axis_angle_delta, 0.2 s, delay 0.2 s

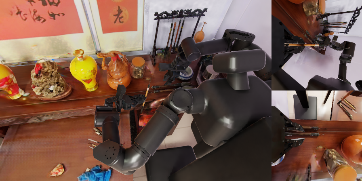R 389 116 312, 17 21 -96, 98 0 18, 31. L 227 309 374, 34 -88 -32, -90 -40 16, 9. Camera -285 424 1173, 58 -7 -81, -12 -99 0

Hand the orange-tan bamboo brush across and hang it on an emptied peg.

right rotation: 0.79 0.49 -0.37 0.1; gripper: 3.2
left position: -0.8 -3.2 10.3; rotation: -0.62 -0.69 -0.38 19.1; gripper: 0.0
